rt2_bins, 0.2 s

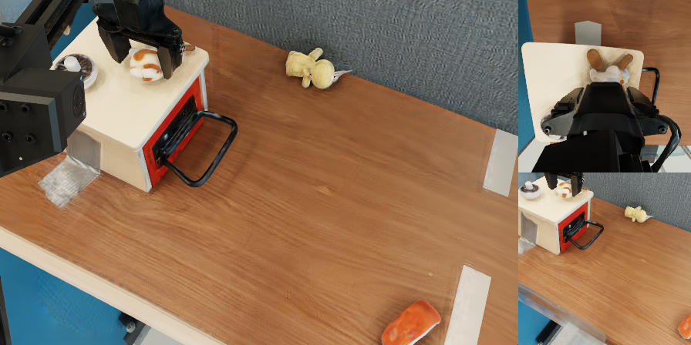R 378 157 126, 1 -3 -100, 9 -100 3, 55. Camera 28 -180 629, 47 26 -84, 49 -87 0

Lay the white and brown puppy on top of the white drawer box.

0 126 122 148 128 131 127 1
